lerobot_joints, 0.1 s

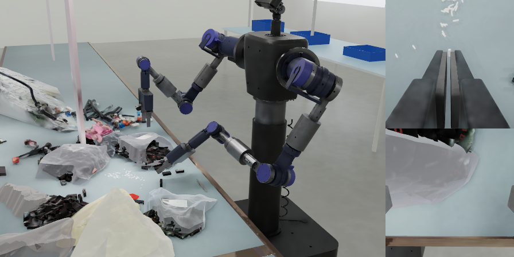R joints 119 -70 -68 -105 12 138 -5, 421 -467 123, 1 0 -100, 1 -100 0, 90. L joints 63 96 -27 -84 22 76 -36, 479 -16 47, 72 -24 -65, -58 -73 -37, 2. Camera 941 1674 883, -32 -88 -34, -94 34 0
{"right_j1.pos": 118.8, "right_j2.pos": -69.9, "right_j3.pos": -67.9, "right_j4.pos": -105.1, "right_j5.pos": 12.1, "right_j6.pos": 138.3, "right_j7.pos": -4.7, "right_grip.pos": 100, "left_j1.pos": 63.3, "left_j2.pos": 95.8, "left_j3.pos": -27.1, "left_j4.pos": -84.0, "left_j5.pos": 22.3, "left_j6.pos": 76.0, "left_j7.pos": -35.8, "left_grip.pos": 3}

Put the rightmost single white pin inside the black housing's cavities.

{"right_j1.pos": 118.8, "right_j2.pos": -69.9, "right_j3.pos": -67.9, "right_j4.pos": -105.1, "right_j5.pos": 12.1, "right_j6.pos": 138.3, "right_j7.pos": -4.7, "right_grip.pos": 100, "left_j1.pos": 69.9, "left_j2.pos": 96.1, "left_j3.pos": -32.1, "left_j4.pos": -87.9, "left_j5.pos": 27.6, "left_j6.pos": 75.0, "left_j7.pos": -46.9, "left_grip.pos": 0}
